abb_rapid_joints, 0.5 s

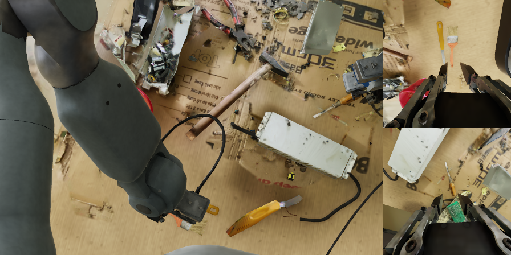R joints -5 60 -52 50 -18 5 -62, 570 -253 115, 5 3 -100, 89 46 6, 39. L joints -27 -75 126 -118 -75 33 -18, 202 132 136, 0 0 -100, -98 19 0, 32. Camera 104 49 1192, 26 6 -96, 23 -97 0
T_ROB_R: MoveAbsJ [-4.7,60.3,-52.2,50.3,-18.3,4.9,-61.9], vmax, fine, tool0;
T_ROB_R: g_MoveTo 39.0;
T_ROB_L: MoveAbsJ [-27.3,-74.7,126.1,-117.8,-75.3,32.7,-18.5], vmax, fine, tool0;
T_ROB_L: g_MoveTo 31.9;

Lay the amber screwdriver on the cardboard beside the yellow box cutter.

T_ROB_R: MoveAbsJ [-5.1,67.0,-57.3,38.4,-25.5,16.7,-53.6], vmax, fine, tool0;
T_ROB_R: g_MoveTo 39.9;
T_ROB_L: MoveAbsJ [-28.2,-76.4,127.4,-117.8,-77.1,31.1,-19.1], vmax, fine, tool0;
T_ROB_L: g_MoveTo 33.0;
